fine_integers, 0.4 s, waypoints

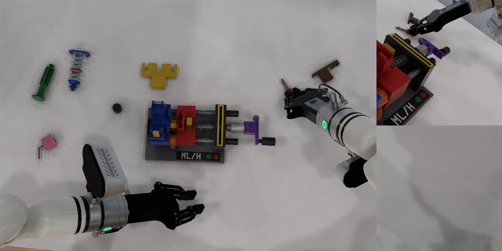R 459 -185 18, 53 29 -80, -47 88 0, 11. L 239 5 48, 17 -83 -52, -77 -44 46, 26. Camera 158 9 917, 25 1 -97, 4 -100 0
45917,-18501,1773,-6044,24307,2074,1084,23908,522,4787,20288,-8667,7002,2614

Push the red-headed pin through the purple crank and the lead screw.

45693,-18258,4014,-5495,24501,2410,0,23926,543,4790,20287,-8649,7003,2622
